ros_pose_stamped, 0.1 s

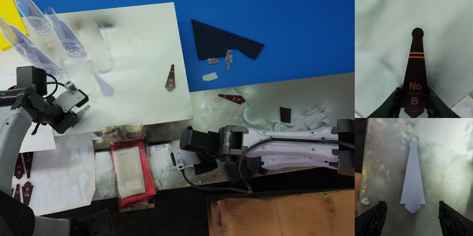R 83 -110 49, 2 33 -94, 100 -7 -1, 60. L 335 209 113, 10 -17 -98, -88 -48 0, 29. Camera 15 -11 851, 27 -12 -96, -35 -93 2
right_pose: {position: {x: 0.0830, y: -0.1100, z: 0.0489}, orientation: {x: -0.723, y: -0.670, z: -0.120, w: 0.117}}
right_gripper: {position: 0.0596}
left_pose: {position: {x: 0.3347, y: 0.2091, z: 0.1128}, orientation: {x: 0.856, y: -0.508, z: 0.085, w: 0.049}}
left_gripper: {position: 0.0294}

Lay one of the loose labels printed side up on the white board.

right_pose: {position: {x: 0.0831, y: -0.1103, z: 0.0491}, orientation: {x: -0.723, y: -0.670, z: -0.121, w: 0.116}}
right_gripper: {position: 0.0591}
left_pose: {position: {x: 0.3324, y: 0.2106, z: 0.1069}, orientation: {x: 0.856, y: -0.508, z: 0.076, w: 0.049}}
left_gripper: {position: 0.0204}
